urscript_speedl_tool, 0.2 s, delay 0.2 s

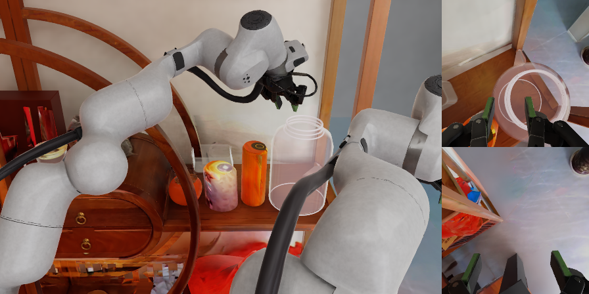R 448 566 804, 21 91 37, 87 0 -49, 86. L 188 485 1125, 32 81 49, 87 -6 -48, 39. Camera 802, 0 48 88, 100 0 0

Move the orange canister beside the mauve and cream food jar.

speedl(in_tool([0.000, 0.000, 0.000, 0.00, 0.00, 0.00]), a=5) # right
rq_move(0) # right
speedl(in_tool([-0.157, -0.032, -0.154, 0.11, -0.01, -0.07]), a=5) # left
rq_move(74) # left
